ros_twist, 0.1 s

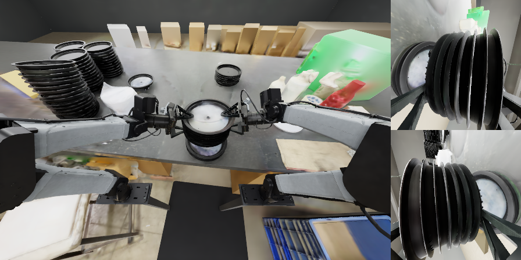R 268 -136 180, 18 90 -39, -4 -39 -92, 95. L 259 42 172, 22 -91 -35, 7 -34 94, 97. Camera -80 4 574, 60 0 -80, 1 -100 1

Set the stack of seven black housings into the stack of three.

right_twist: {linear: {x: -0.008, y: -0.001, z: -0.026}, angular: {x: 0.01, y: 0.00, z: -0.04}}
right_gripper: {position: 0.056}
left_twist: {linear: {x: -0.002, y: 0.002, z: -0.024}, angular: {x: 0.01, y: -0.02, z: -0.02}}
left_gripper: {position: 0.057}
